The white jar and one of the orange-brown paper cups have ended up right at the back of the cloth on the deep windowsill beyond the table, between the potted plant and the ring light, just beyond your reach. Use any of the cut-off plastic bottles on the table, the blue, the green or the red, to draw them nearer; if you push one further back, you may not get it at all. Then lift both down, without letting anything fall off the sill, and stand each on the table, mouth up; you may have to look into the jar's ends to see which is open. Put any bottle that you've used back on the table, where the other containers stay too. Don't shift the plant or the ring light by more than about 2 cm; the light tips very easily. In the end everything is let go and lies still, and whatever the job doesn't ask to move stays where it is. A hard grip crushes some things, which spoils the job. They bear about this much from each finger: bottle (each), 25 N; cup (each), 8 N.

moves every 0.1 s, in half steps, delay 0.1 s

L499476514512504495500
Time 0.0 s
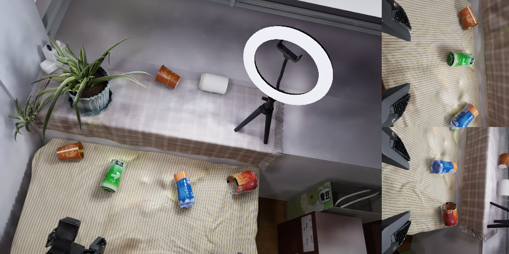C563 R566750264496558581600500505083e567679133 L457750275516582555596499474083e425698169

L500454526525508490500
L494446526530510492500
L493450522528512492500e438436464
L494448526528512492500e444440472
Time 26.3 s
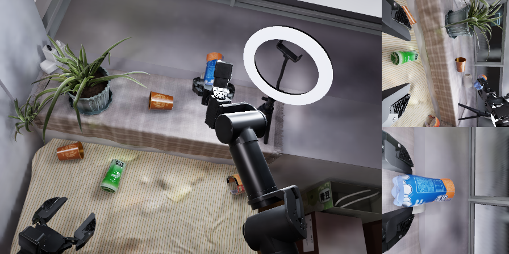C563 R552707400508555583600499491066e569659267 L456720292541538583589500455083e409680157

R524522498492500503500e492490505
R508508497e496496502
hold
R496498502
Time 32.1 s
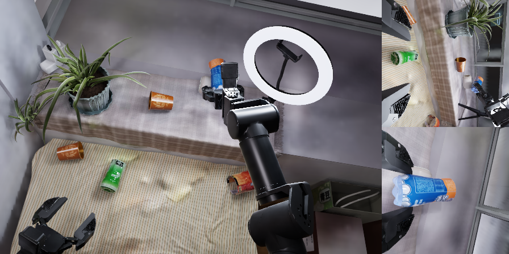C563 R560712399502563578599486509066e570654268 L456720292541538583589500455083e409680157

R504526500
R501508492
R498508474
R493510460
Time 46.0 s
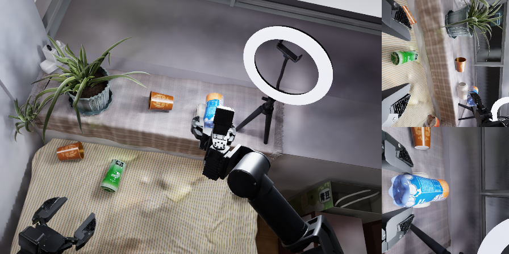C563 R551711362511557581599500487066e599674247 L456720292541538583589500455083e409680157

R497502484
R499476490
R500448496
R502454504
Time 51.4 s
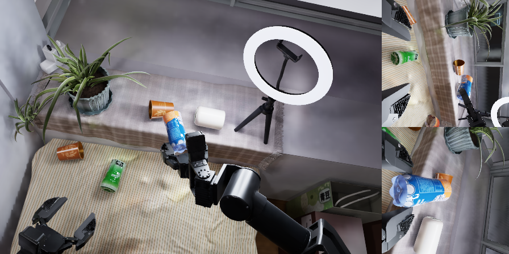C563 R523718342477557579596500528066e605673243 L456720292541538583589500455083e409680157

R512550441500502500500
R513550445
R513554447500502500500
R515558453
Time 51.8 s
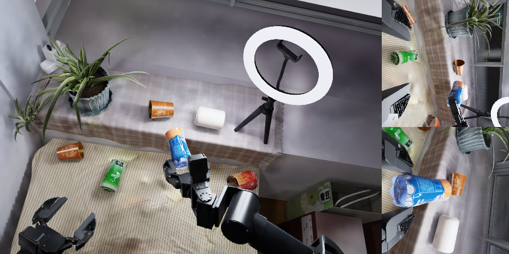C563 R526727332478556580596499527066e610677235 L456720292541538583589500455083e409680157

R515562455498502502500
R515562457
R514564463500502500500
R516568467
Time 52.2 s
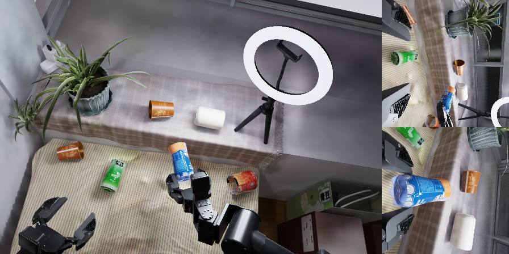C563 R529738324479556580597500526066e612680227 L456720292541538583589500455083e409680157

R518570469500502500500
R520572475500504500500
R517574479
R515574479498502502500
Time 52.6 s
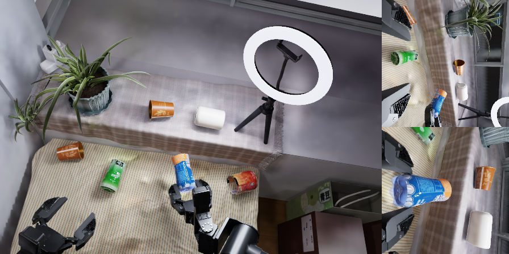C563 R533751319480555581597499524066e612684222 L456720292541538583589500455083e409680157

R515574481
R515576481500502500500
R513570485
R505544490
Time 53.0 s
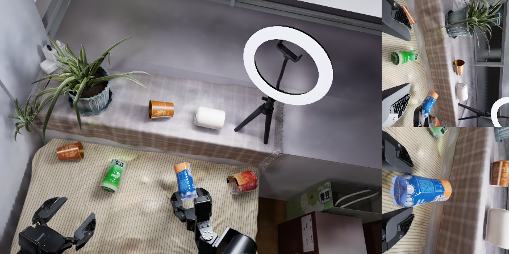C563 R536765316481554582597500523066e609689218 L456720292541538583589500455083e409680157

R504534494
R500534498
R502540494500502500500
R502532496
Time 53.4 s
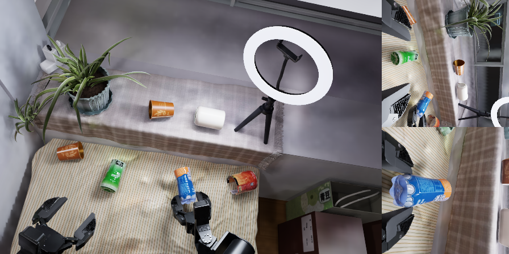C563 R537773315481555582597500522066e607692217 L456720292541538583589500455083e409680157

R498526498
R500520498
R500518498
R498512498
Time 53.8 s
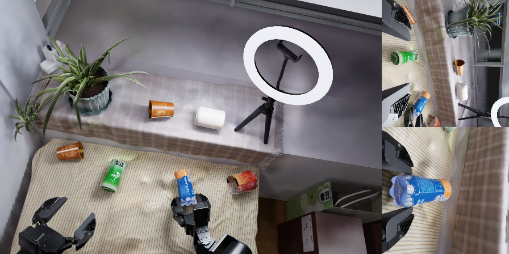C563 R538777314482555582598500522066e604694217 L456720292541538583589500455083e409680157

R496510498
R496512500
R496516498
R498510498
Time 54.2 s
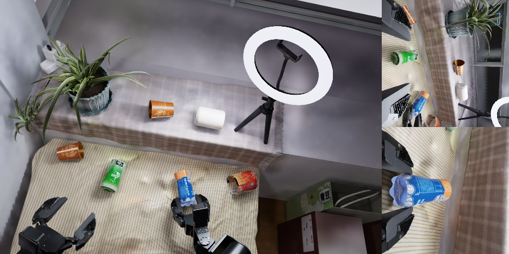C563 R538780314482555582598500522066e603695217 L456720292541538583589500455083e409680157

R498504498
hold
hold
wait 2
R498500500500500500516
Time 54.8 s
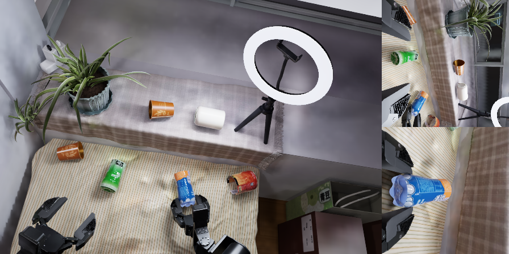C563 R538781314482555582598500522066e603695217 L456720292541538583589500455083e409680157

R498500500500500500516
R498500500500500500514
R500500500500500500507
hold
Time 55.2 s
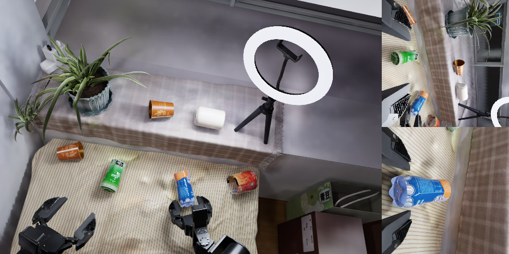C563 R537780314482554582598500522081e603695217 L456720292541538583589500455083e409680157

hold
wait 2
R506478472
R512456443
R509430445
